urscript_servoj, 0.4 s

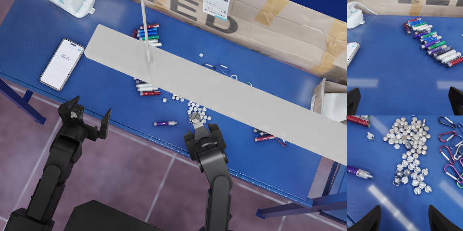R joints -22 10 18 -89 -16 26 65, 498 -77 69, 53 38 -76, 69 -71 12, 54. L joints -5 -4 2 106 5 1 -32, 437 234 79, 93 2 -37, 3 -100 2, 99. Camera 207 -108 1387, 22 9 -97, 40 -92 1
servoj([-0.3783, 0.1697, 0.3140, -1.5454, -0.2788, 0.4622, 1.1269]) # right
rq_move(118) # right
servoj([-0.0875, -0.0655, 0.0347, 1.8454, 0.0888, 0.0120, -0.5660]) # left
rq_move(3) # left

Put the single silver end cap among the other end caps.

servoj([-0.6176, 0.0891, 0.4327, -1.2374, -0.3860, 0.6447, 1.2330]) # right
rq_move(164) # right
